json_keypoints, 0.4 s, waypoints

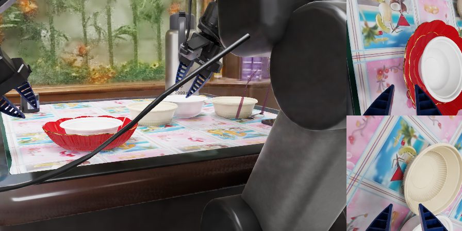R 454 -65 99, 33 33 -88, 72 51 47, 32. L 346 342 89, 43 -56 -71, -16 -82 55, 25. Camera -490 409 222, 89 -42 -18, -42 -91 0
{"right": {"points": [414.2, -104.7, 204.8, 435.5, -77.8, 86.9, 472.8, -51.5, 111.0]}, "left": {"points": [295.0, 409.6, 173.7, 342.9, 323.7, 101.4, 350.0, 360.4, 76.5]}}

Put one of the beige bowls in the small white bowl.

{"right": {"points": [434.9, -85.6, 158.8, 455.8, -58.5, 40.9, 493.8, -32.2, 65.3]}, "left": {"points": [295.1, 409.6, 173.9, 343.0, 323.5, 101.7, 350.1, 360.7, 76.5]}}
